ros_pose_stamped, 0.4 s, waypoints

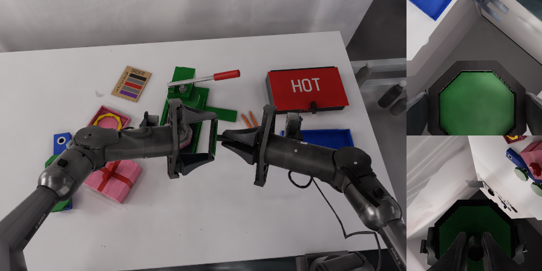R 251 -69 291, 43 87 -23, -64 11 -76, 12. L 259 -27 291, 15 -95 -26, 64 -11 76, 81. Camera -3 0 860, 42 -3 -91, -7 -100 0
right_pose: {position: {x: 0.2515, y: -0.0691, z: 0.2911}, orientation: {x: -0.665, y: 0.419, z: 0.065, w: 0.615}}
right_gripper: {position: 0.0117}
left_pose: {position: {x: 0.2593, y: -0.0265, z: 0.2905}, orientation: {x: 0.730, y: 0.315, z: -0.153, w: 0.587}}
left_gripper: {position: 0.0810}

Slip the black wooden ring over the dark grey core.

right_pose: {position: {x: 0.2507, y: -0.0909, z: 0.2898}, orientation: {x: -0.665, y: 0.422, z: 0.056, w: 0.613}}
right_gripper: {position: 0.0000}
left_pose: {position: {x: 0.2728, y: 0.0127, z: 0.2824}, orientation: {x: 0.749, y: 0.315, z: -0.129, w: 0.568}}
left_gripper: {position: 0.0695}
